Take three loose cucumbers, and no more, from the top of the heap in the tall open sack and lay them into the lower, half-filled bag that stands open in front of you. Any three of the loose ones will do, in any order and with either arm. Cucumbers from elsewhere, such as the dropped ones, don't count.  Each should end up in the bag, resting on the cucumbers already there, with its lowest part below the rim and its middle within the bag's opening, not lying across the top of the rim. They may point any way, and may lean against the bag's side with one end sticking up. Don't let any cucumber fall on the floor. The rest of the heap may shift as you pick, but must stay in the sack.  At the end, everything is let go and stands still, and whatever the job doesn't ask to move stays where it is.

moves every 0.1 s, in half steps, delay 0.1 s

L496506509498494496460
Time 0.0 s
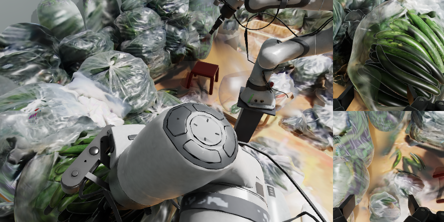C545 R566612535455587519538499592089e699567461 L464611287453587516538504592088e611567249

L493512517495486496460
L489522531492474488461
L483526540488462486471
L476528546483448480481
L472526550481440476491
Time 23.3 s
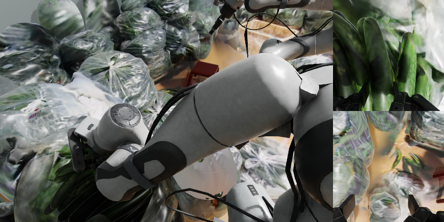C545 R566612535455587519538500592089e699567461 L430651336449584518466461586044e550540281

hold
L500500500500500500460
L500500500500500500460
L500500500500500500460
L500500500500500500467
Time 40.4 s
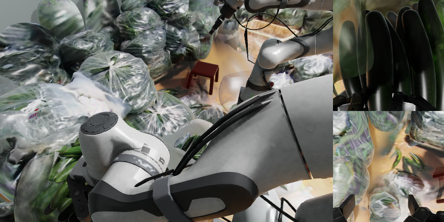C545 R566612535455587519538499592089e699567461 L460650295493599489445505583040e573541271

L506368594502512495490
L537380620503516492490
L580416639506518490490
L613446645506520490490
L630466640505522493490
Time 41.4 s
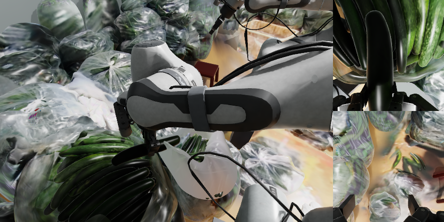C545 R566612535455587519538499592089e699567461 L488635340493599489470509595040e580543268

L639478622500530500490
L636476625499530498490
L636474628499528498490
L637476632498528496490
L637482634499526494490
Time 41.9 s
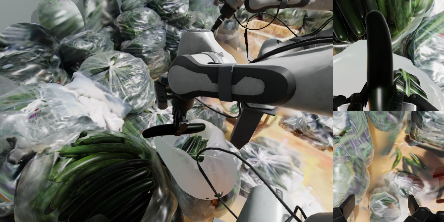C545 R566612535455587519538499592089e699567461 L512635362486598489488510599040e580544269

L637488636496526493490
L632506634496524493490
L626522631496522493490
L610556621497520495490
L595584615499516494490
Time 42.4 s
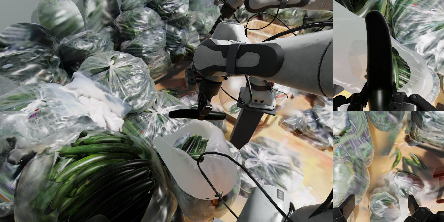C545 R566612535455587519538499592089e699567461 L536640383483598488504512599040e569542278

L572618596500510491490
L556640579501504488490
L537658560502500486490
L527670544501498484490
L522680529499498485490
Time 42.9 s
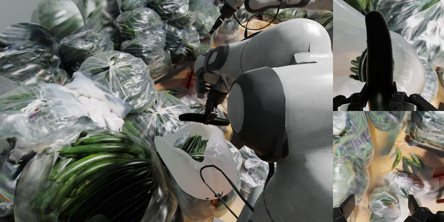C545 R566612535455587519538499592089e699567461 L544665394482598490509512599040e543545295

L518684518499498489490
L514678513499498494490
L511668512
L506646512
L500626518e488568578
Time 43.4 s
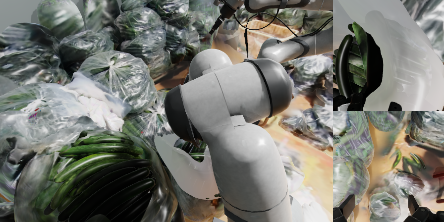C545 R566612535455587519538499592089e699567461 L547700393488599488509513599040e523559313

L496596522e502554564
L490574525
L489548526503502505490
L488532524504502507490
L487522523504502507490
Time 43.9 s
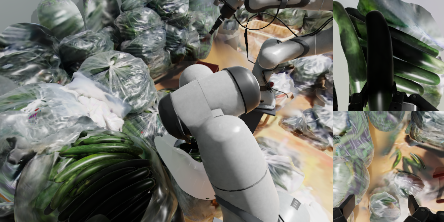C545 R566612535455587519538499592089e699567461 L548717393489599488509513599040e520569323

L486518521504500507490
L488510520503500505490
L487502518503500505490
L487498518503502505490
L487498518503502505490
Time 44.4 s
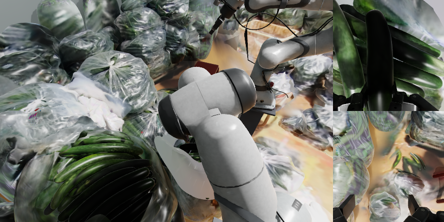C545 R566612535455587519538499592089e699567461 L548719394489599488508513599040e520571325

L487498518503502505490
L487498518503502505490
L487498518503502505490
L489496513
L494496505
L497496499
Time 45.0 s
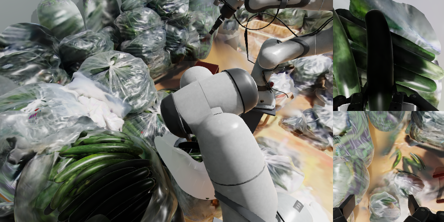C545 R566612535455587519538499592089e699567461 L547719397487599490508512599040e522571326

L500498496
L501498493
L501498493
L501498493
L501498493
L501498493
L501498493
L501498493
L500498496
L498496496
L499496498
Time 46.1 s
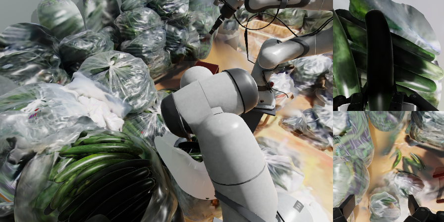C545 R566612535455587519538499592089e699567461 L547719396487599489508512599040e522571326

L499496498
L499496498
L499496498
L499496498
L499496498500500500514
L499496498500500500514
L499498498500500500514
L501500497499500498507
L503504496
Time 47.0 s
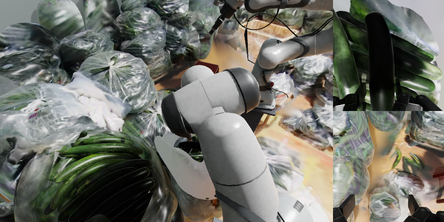C545 R566612535455587519538499592089e699567461 L546718397486598490509511599054e522570325

L503506496
L503506496
L502506499
L503506501
L503506501
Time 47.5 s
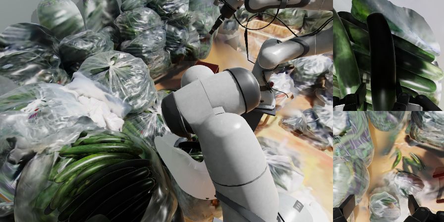C545 R566612535455587519538499592089e699567461 L546718396486598489508512599053e522570325

L505506502
L505490502
L504472503
L501442502
L493416499
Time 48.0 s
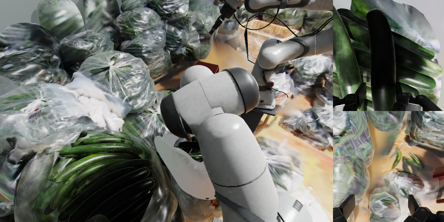C545 R566612535455587519538499592089e699567461 L548717396489599489509512599053e522568323

L488382490501500506535
L484358481500502509535
L484338465500502509532
L482330453501502511522
L479330437501502511512e626378361
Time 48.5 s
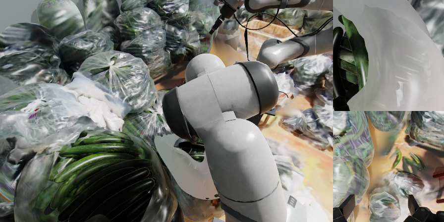C545 R566612535455587519538499592089e699567461 L550694396492599488509512599086e527557311

L474334423502502513500e665384348
L473340413501502515500
L470346407503500519500
L465362410504500521500
L465376419505500522500
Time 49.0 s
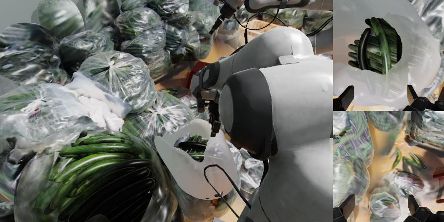C545 R566612535455587519538499592089e699567461 L552667383496599486509514599088e550543289

L464394435507500521500
L472410449506500517500
L479438468505500511500
L486462482504500507500
L491478491
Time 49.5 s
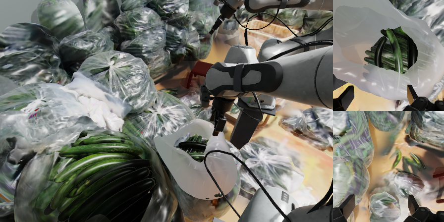C545 R566612535455587519538499592089e699567461 L548654375488598488509513599088e573542274

L495486496
L497488499
L497488499
L500488500
L500490500
